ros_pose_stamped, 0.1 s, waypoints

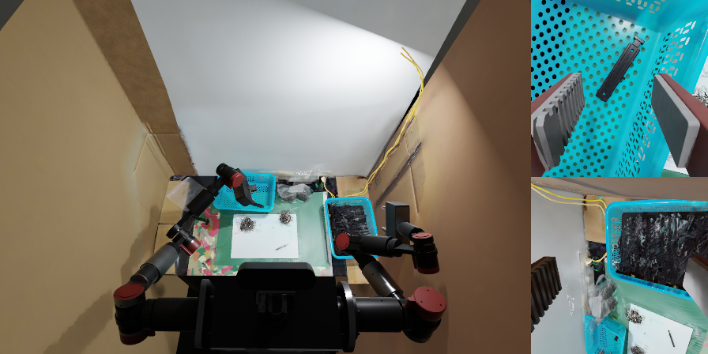R 339 -399 324, 55 -2 -84, -84 -2 -55, 70. L 539 105 97, 8 -31 -95, -97 -25 0, 39. Camera -96 9 1381, 50 2 -87, 1 -100 -2
right_pose: {position: {x: 0.3393, y: -0.3985, z: 0.3243}, orientation: {x: -0.684, y: 0.672, z: -0.211, w: 0.192}}
right_gripper: {position: 0.0700}
left_pose: {position: {x: 0.5394, y: 0.1045, z: 0.0973}, orientation: {x: 0.779, y: -0.606, z: 0.127, w: 0.101}}
left_gripper: {position: 0.0386}

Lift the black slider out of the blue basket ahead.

right_pose: {position: {x: 0.3393, y: -0.3987, z: 0.3243}, orientation: {x: -0.683, y: 0.672, z: -0.211, w: 0.192}}
left_pose: {position: {x: 0.5405, y: 0.1048, z: 0.0921}, orientation: {x: 0.778, y: -0.608, z: 0.126, w: 0.098}}
left_gripper: {position: 0.0374}
